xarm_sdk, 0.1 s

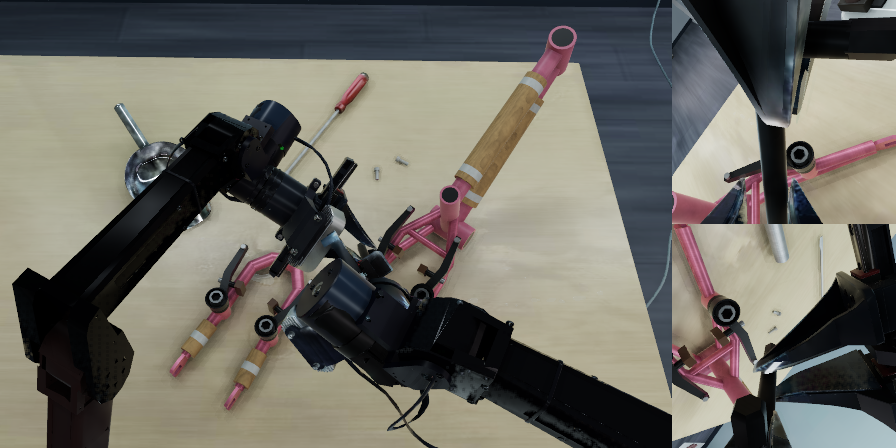R 271 -46 249, 72 8 -69, 55 54 63, 10. L 318 -42 216, -36 -82 -44, -59 57 -58, 23. Camera -11 -6 849, 50 0 -86, 0 -100 0
right.set_servo_cartesian([271.0, -46.0, 248.6, 137.3, 20.5, 116.9])
right.set_gripper_position(99)
left.set_servo_cartesian([318.2, -41.6, 216.2, -127.5, -43.3, -175.8])
left.set_gripper_position(222)

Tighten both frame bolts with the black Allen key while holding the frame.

right.set_servo_cartesian([271.5, -47.4, 250.0, 137.1, 20.9, 116.6])
right.set_gripper_position(0)
left.set_servo_cartesian([318.4, -41.7, 216.7, -127.5, -43.3, -175.8])
left.set_gripper_position(234)
